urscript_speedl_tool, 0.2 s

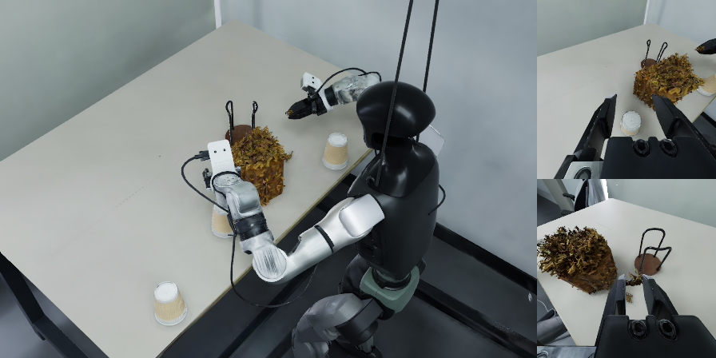R 67 986 1154, -87 49 1, 1 0 100, 20. L -109 934 900, -22 49 84, 97 -1 26, 49. Camera 1145, 0 73 68, 100 0 0

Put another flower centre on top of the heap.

speedl(in_tool([0.093, -0.084, 0.038, 0.14, -0.01, -0.04]), a=5) # right
rq_move(206) # right
speedl(in_tool([0.000, 0.000, 0.000, 0.00, 0.00, 0.00]), a=5) # left
rq_move(100) # left
